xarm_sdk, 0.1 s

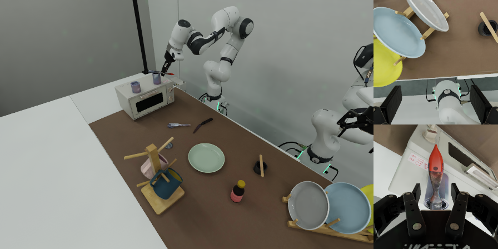R 384 -554 285, 18 -40 -90, 83 55 -8, 55. L 297 458 351, 0 0 -100, -8 -100 0, 87. Camera 993 370 787, -49 -56 -66, -75 66 0
right.set_servo_cartesian([384.1, -554.2, 285.0, -174.8, 25.9, 125.9])
right.set_gripper_position(532)
left.set_servo_cartesian([297.3, 458.5, 350.5, 179.9, 0.1, -4.8])
left.set_gripper_position(845)

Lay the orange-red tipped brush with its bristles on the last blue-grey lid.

right.set_servo_cartesian([384.2, -554.2, 284.7, -174.8, 25.8, 125.9])
right.set_gripper_position(496)
left.set_servo_cartesian([297.4, 458.5, 350.5, 179.8, 0.2, -4.8])
